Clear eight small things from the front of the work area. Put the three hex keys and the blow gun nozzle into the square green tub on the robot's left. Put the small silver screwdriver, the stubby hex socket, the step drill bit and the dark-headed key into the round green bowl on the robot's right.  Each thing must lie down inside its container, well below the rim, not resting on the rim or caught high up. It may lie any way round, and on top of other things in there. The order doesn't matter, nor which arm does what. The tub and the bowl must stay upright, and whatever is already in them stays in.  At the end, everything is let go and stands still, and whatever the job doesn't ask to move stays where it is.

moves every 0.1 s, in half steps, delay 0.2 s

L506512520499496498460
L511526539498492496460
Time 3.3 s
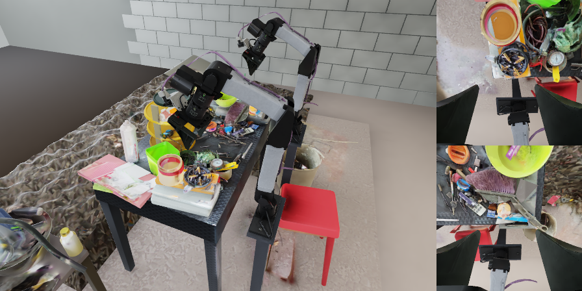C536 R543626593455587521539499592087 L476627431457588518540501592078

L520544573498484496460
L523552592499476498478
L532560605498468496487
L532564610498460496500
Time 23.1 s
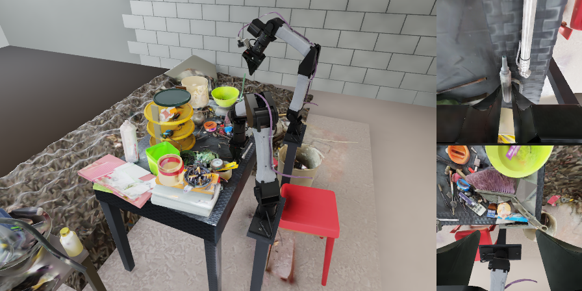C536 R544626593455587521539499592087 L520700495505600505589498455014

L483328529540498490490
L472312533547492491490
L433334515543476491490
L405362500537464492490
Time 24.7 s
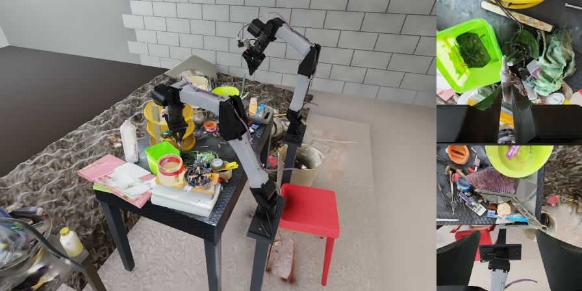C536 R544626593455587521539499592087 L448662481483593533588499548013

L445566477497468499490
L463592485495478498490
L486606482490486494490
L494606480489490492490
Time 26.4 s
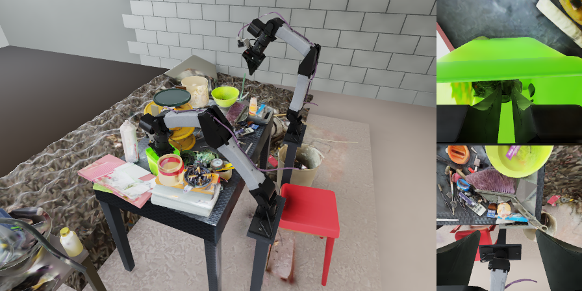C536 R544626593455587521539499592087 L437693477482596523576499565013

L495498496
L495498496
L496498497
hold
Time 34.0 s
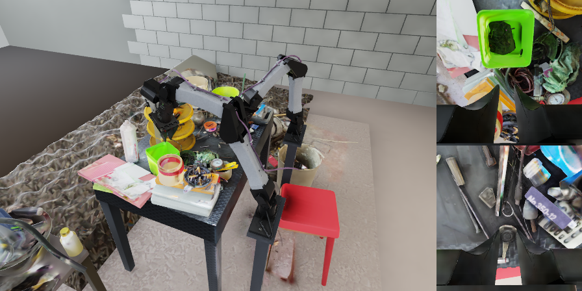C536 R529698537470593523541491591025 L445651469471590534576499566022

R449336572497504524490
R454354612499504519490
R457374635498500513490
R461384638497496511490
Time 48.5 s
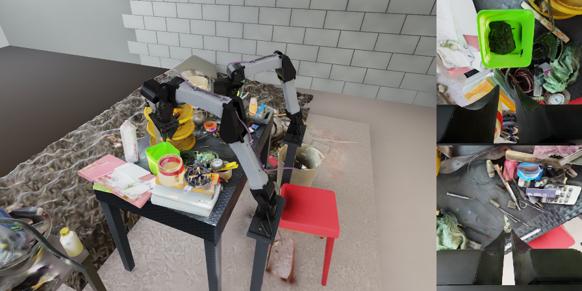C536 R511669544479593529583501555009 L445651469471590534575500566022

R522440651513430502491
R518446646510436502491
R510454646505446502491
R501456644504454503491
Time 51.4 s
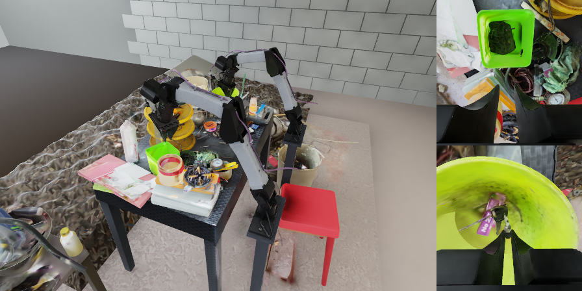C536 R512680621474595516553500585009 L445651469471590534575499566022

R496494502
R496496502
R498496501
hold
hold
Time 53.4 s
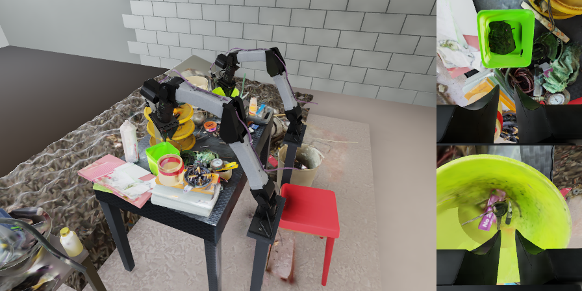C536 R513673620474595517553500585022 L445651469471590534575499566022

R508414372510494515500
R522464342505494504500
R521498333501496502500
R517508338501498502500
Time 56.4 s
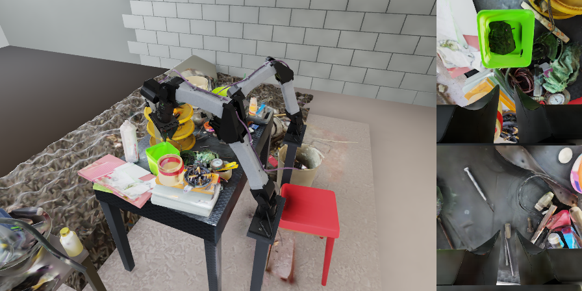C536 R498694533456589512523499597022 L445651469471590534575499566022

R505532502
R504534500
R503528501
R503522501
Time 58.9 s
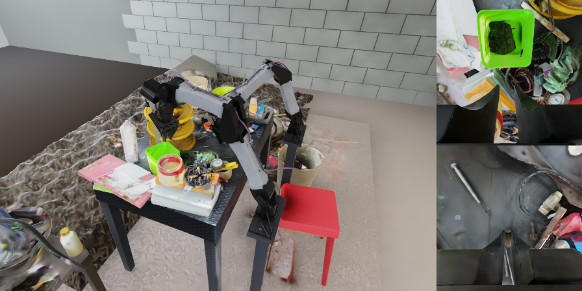C536 R501701534461591514525496597009 L445651469471590534575499566022

R483310541497506529492
R505322579497512524492
R522346612498518517492
R536372634498520510492
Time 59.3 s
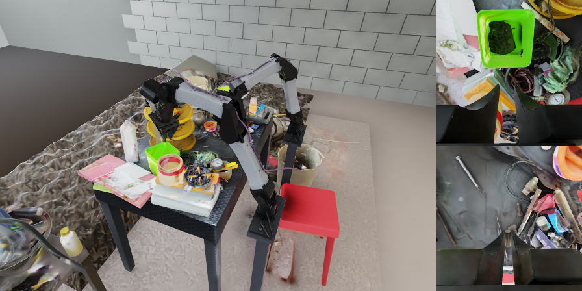C536 R505679542459590516530496595009 L445651469471590534575499566022

R540384637496518509492
R530394640497514511492
R521400645498512513492
R505412648498506514492
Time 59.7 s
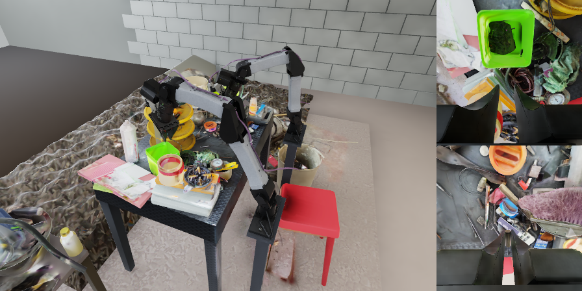C536 R512669563464591522544495590009 L445651469471590534575499566022

R497422650499502516492
R482434651502498517492
R473454652504496512492
R466472646503494510492
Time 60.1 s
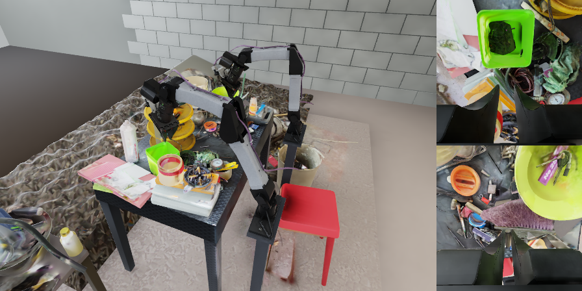C536 R513659591462589526554498584009 L445651469471590534575499566022

R464478643504492512492
R469500618504492512492
R472518598506492512492
R480546558505490509492
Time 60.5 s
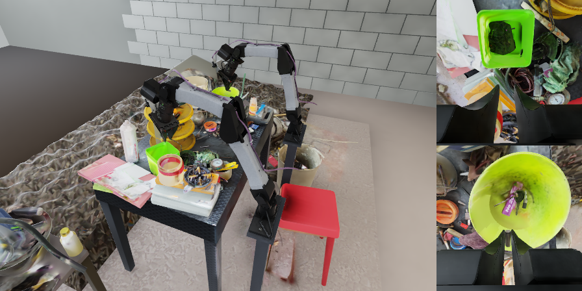C536 R508661616461587529557498582009 L445651469471590534575499566022

R488566533502490508492
R502572508498492501492
R507564501496494500492
R505538502498494501492
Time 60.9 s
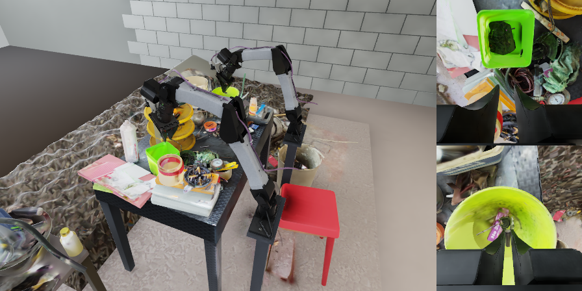C536 R505672623457585531556498583009 L445651469471590534575499566022

R504520503499494503492
R502506504
R502498504
R501492506
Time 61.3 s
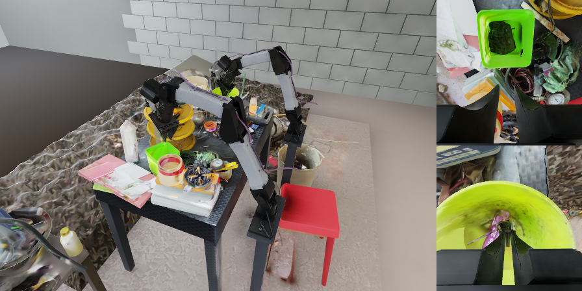C536 R506679623458585530555498583009 L445651469471590534575499566022

R501490506
R501490506
R501490506
R500490504
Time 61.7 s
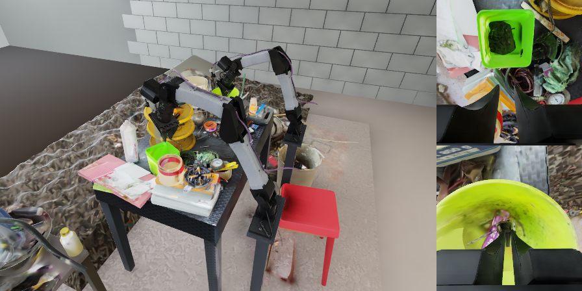C536 R506679623457585530555498584009 L445651469471590534575499566022

R498490501
R498490501
R498490501
R498490501
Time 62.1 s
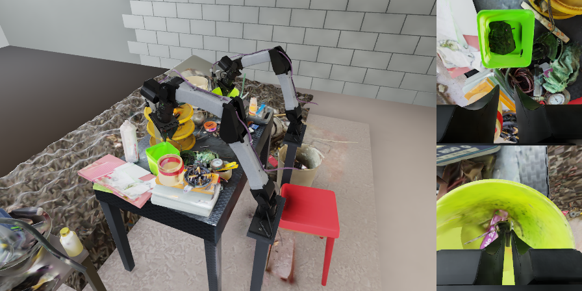C536 R506679623456585528553499584009 L445651469471590534575499566022

R498490501
R498490501
R499490503
R499492503
R498492501
R498492501
R498492501
R498492501
R498492501
R498492501
R498492501
R498492501
R498492501
R498494501
R498496501
hold
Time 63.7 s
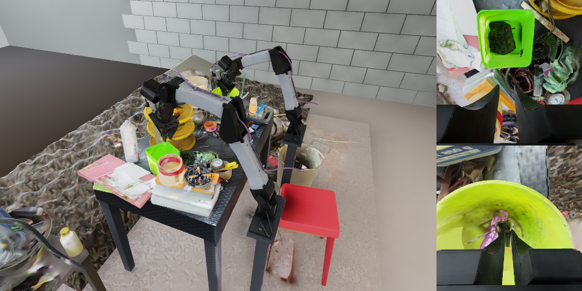C536 R506679623456585529553499585009 L445651469471590534575499566022

hold
hold
R502502499499500498514
R502500499499500498511
R500500500500500500508
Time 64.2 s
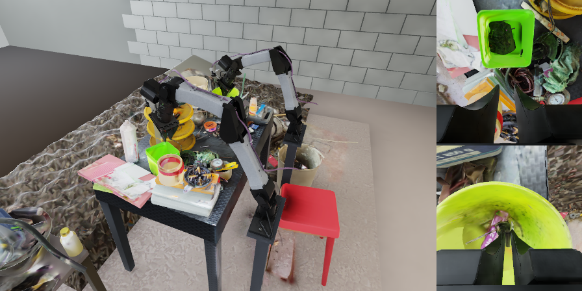C536 R506678623456585529553499585010 L445651469471590534575499566022

hold
hold
hold
R500478500499500498500
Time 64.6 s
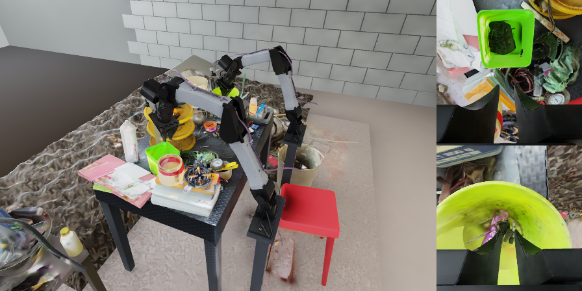C536 R506678623456585529553499585020 L445651469471590534575499566022

R500452500498500496500
R496412493498500496500
R496392484498500496500
R503412453498498496500
R505440423498498496500
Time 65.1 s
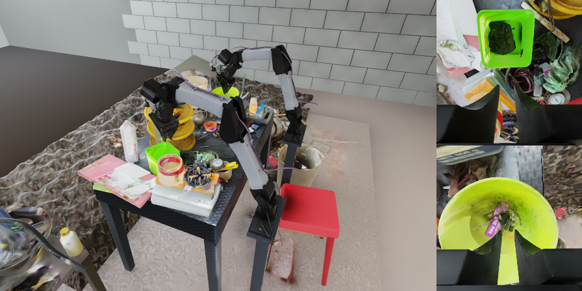C536 R508664622459587526553499585019 L445651469471590534575499566022

R517480376494496492500
R524492352497496495500
R532510337497494495500
R530524336497494495500
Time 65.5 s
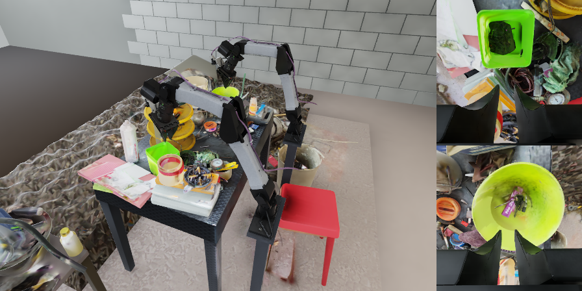C536 R510654601458588523547500588020 L445651469471590534575499566022

R509538340500486496500
R495548343502480499500
R472560347504470503500
R462566353505464506500
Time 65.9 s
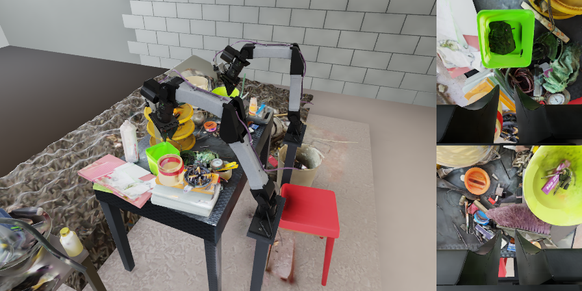C536 R510656576453586518536501593020 L445651469471590534575499566022

R445572364505456509500
R438580372507450510500
R431594376506444508500
R434618374506436503500
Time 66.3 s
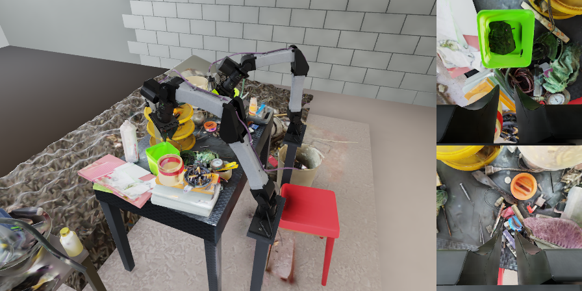C536 R498659551436577506513502599020 L445651469471590534575499566022

R444636383505438502500
R452646390504440500500
R475652418505452493500
R495656442505464488500
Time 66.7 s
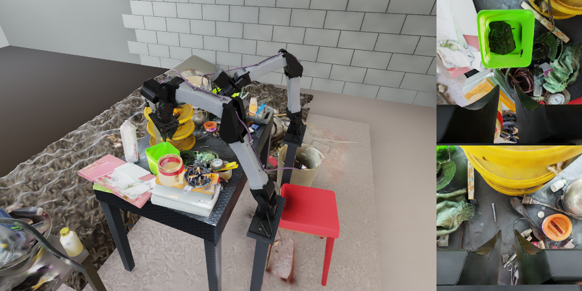C536 R482671532427567487483500598020 L445651469471590534575499566022

R510636468504476487500
R519616481504486487500
R525586487504490487500
R524568490504492487500
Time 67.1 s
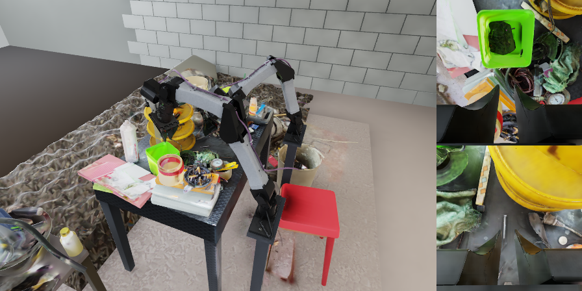C536 R479686526429567478470499595019 L445651469471590534575499566022

R522558491504494487500
R521556489502494487500
R521556489502494487500
R522556491502494487500
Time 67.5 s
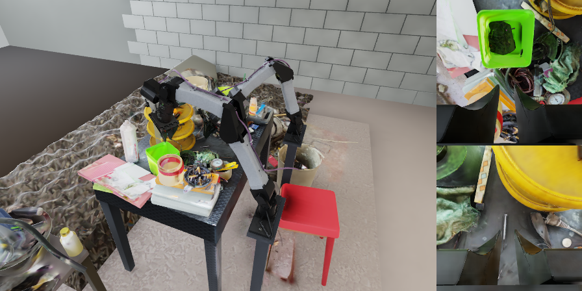C536 R479687526429567478469499595019 L445651469471590534575499566022

R519550493503496489500
R512530496501498493500
R504510498
hold
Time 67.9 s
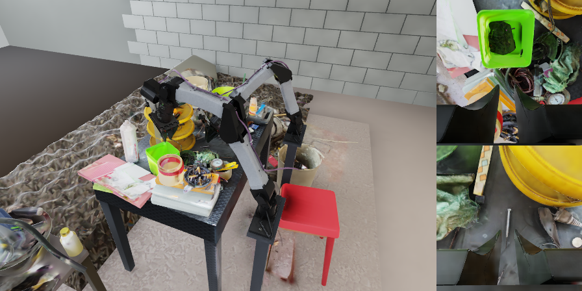C536 R482694525434571477467500594019 L445651469471590534575499566022

hold
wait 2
R501512502
R501524502
R501536502
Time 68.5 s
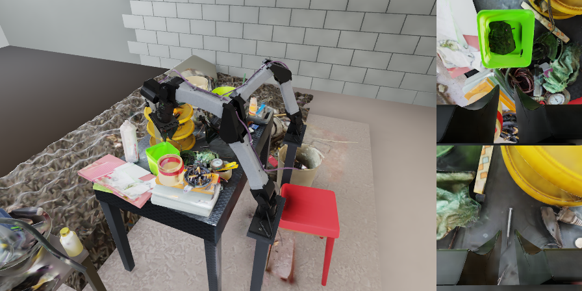C536 R481694525433571477467500594019 L445651469471590534575499566022

R504542503
R504536503
R504526503
R501514502
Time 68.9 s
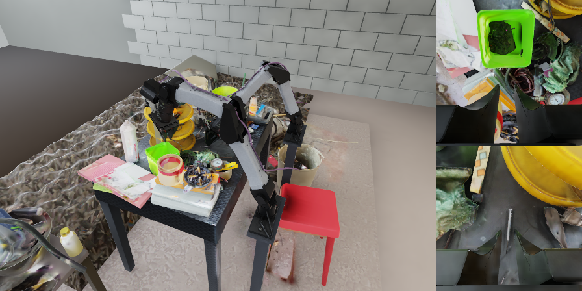C536 R482700525433571477467500594019 L445651469471590534575499566022

R501508502
R501506502
R501506502
R501506502
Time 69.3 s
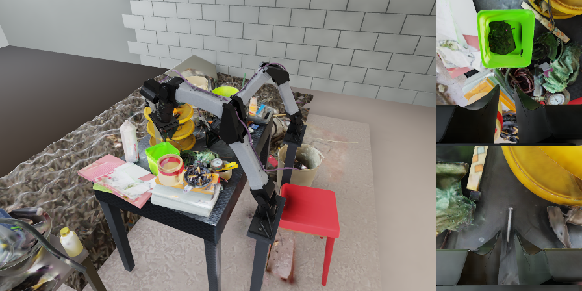C536 R482701525433571477467500594019 L445651469471590534575499566022

R501506502
R501506502
R501506502
R501506502
R501506502
R501504502
R501504502
R501504502
R501504502
R501504502
R501504502
R501504502
R501506502502502499480
R501506502502502499480
R502506499501502497493
R502506499
R502504499
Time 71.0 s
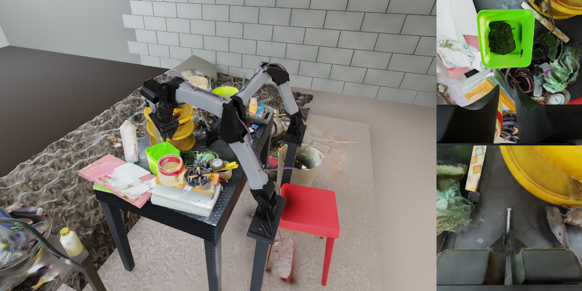C536 R481701525433570477467499594003 L445651469471590534575499566022

R502504499
R502506499
R502506499
R502506499
R504506498
R502484499
R502464499
R501420497
R496378497
R502344512497510508497
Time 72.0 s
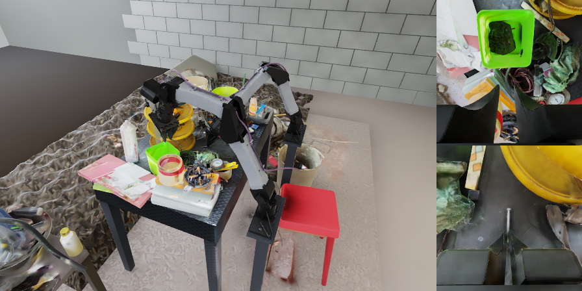C536 R483700526437575478467500594003 L445651469471590534575499566022

R493312526498518517497
R509308561499536519497
R528322589500550513497
R549352621503564505497
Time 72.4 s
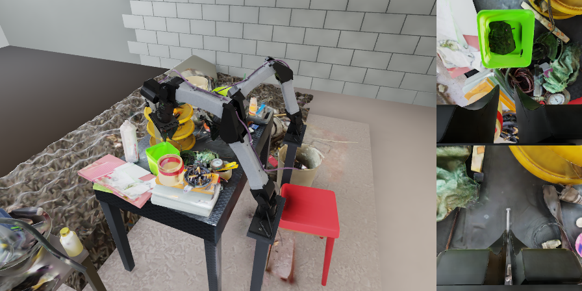C536 R490687528444581482471501596003 L445651469471590534575499566022

R553370632504572503497
R555378636502574504497
R554380639501572506497
R546384645500568509497
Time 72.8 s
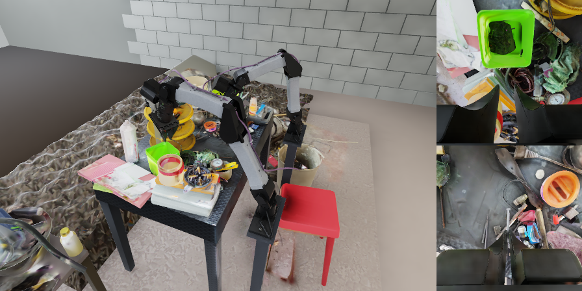C536 R506674551456589505508499600003 L445651469471590534575499566022

R537390650501562511497
R522400655501552515497
R513410660505542518497
R494424661507530521497
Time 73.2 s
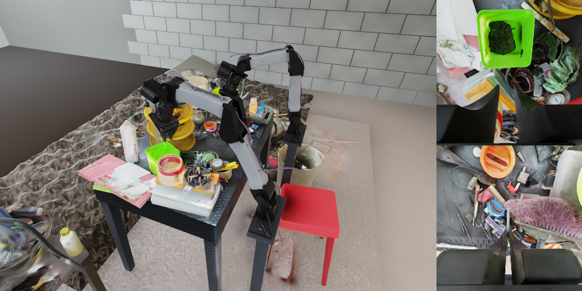C536 R513666573464592516537498593003 L445651469471590534575499566022

R480440657507518519497
R472460650508506516497
R467466645510500515497
R468484620511498517497
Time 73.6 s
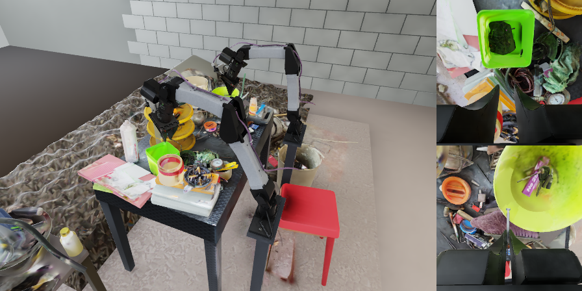C536 R512661601463590524554499584003 L445651469471590534575499566022

R469502600511496517497
R481530559509494513497
R487550536508494511497
R499552512505496504497
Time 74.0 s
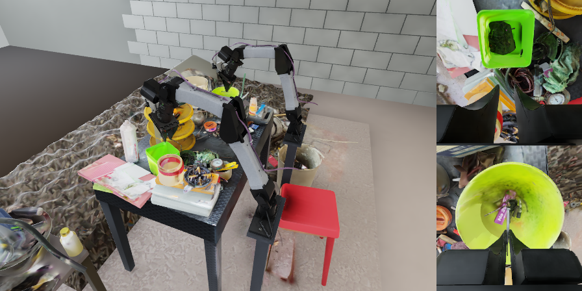C536 R507668620458586528555500583003 L445651469471590534575499566022

R505544502
R502520504505498504497
R502508504505498504497
R500494504505498504497
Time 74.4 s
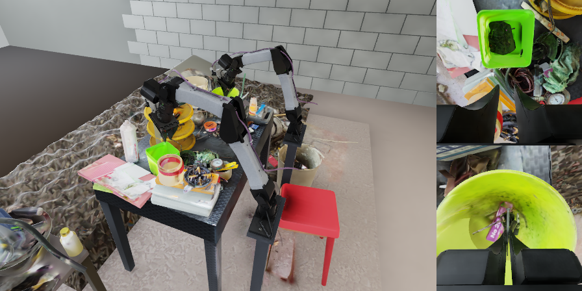C536 R507678620458587527554500584003 L445651469471590534575499566022

R504488503
R503488501
R503488501
R503488501
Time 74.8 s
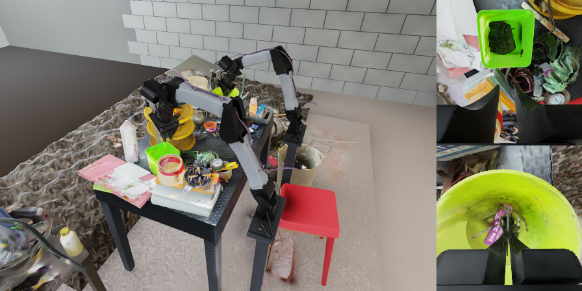C536 R507679620457586528554500584003 L445651469471590534575499566022

R503488501
R504488500
R504486498
R504486498
R502486499
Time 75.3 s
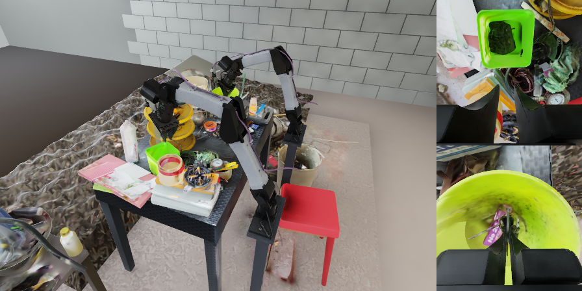C536 R507679621457586528554499584003 L445651469471590534575499566022

R500486500
R498486501
R498486501
R498486501
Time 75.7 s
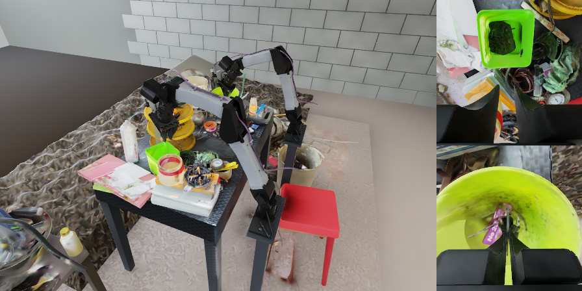C536 R507679620457586528553500585003 L445651469471590534575499566022

R497488504
R497492504
R497494504
R497496504
R497496504
